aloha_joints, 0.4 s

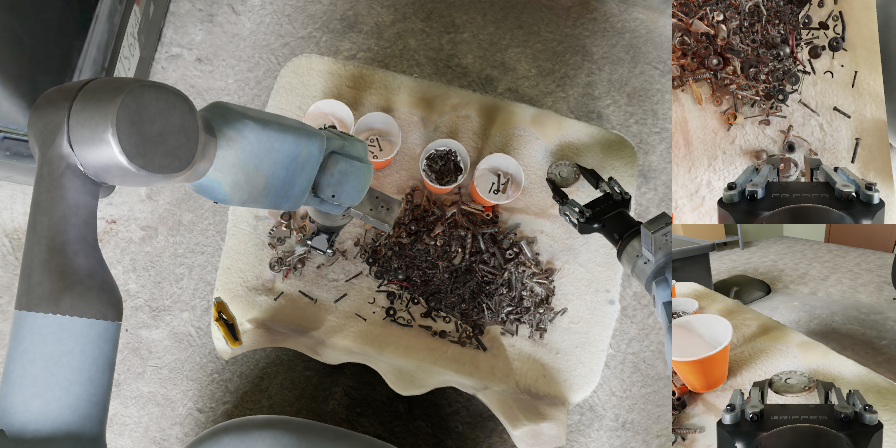R joints -15 46 -47 50 60 12 -28, 644 -253 37, 64 58 -50, 68 -74 0, 51. L joints -39 -82 118 -82 -66 27 30, 438 80 42, -7 1 -100, -98 17 7, 27. Camera 132 -10 1302, 26 7 -96, 25 -97 0
[-0.677, -1.431, 2.054, -1.428, -1.156, 0.469, 0.515, 0.26, -0.266, 0.800, -0.826, 0.872, 1.042, 0.208, -0.491, 0.50]

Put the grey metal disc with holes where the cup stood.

[-0.630, -1.435, 2.047, -1.392, -1.145, 0.465, 0.508, 0.24, -0.268, 0.839, -0.831, 0.814, 1.038, 0.223, -0.504, 0.39]
